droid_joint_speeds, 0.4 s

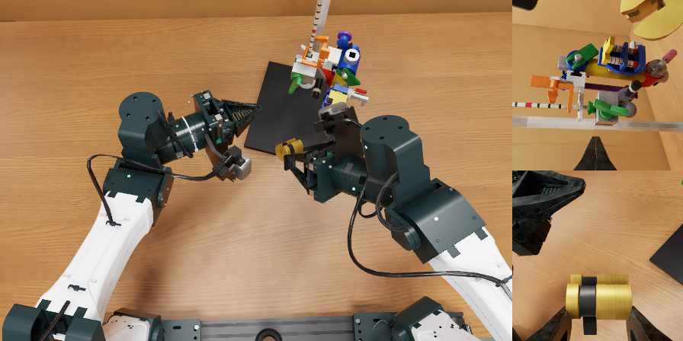R joints 29 65 60 -32 -21 19, 273 -33 283, 49 67 -56, 49 -74 -46, 37. L joints -13 80 49 21 52 92, 350 34 303, 41 -91 -10, -13 4 -99, 0. Camera 34 43 928, 32 -1 -95, -3 -100 0

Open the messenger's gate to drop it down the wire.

[0.07, -0.01, 0.05, 0.20, 0.16, 0.55, 1.00, -0.05, -0.29, 0.26, -0.37, -0.38, -0.03, 1.00]
